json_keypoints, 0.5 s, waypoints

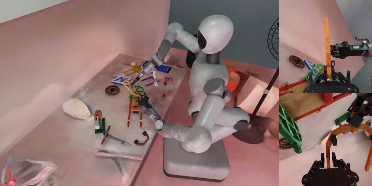R 513 -12 219, 66 31 -68, 0 91 42, 19. L 453 66 181, 65 -70 31, -66 -31 68, 10. Camera 349 975 1016, 8 -74 -66, -99 -11 0
{"right": {"points": [433.9, -49.0, 300.7, 513.4, -29.9, 210.7, 513.6, 5.9, 227.0]}, "left": {"points": [374.6, 149.6, 143.9, 442.8, 61.5, 191.0, 462.4, 70.8, 170.6]}}

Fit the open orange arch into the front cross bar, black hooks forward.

{"right": {"points": [404.9, -62.9, 331.9, 484.4, -44.3, 241.8, 484.6, -7.9, 258.3]}, "left": {"points": [374.8, 149.7, 143.6, 446.1, 63.2, 187.4, 459.3, 69.4, 173.7]}}
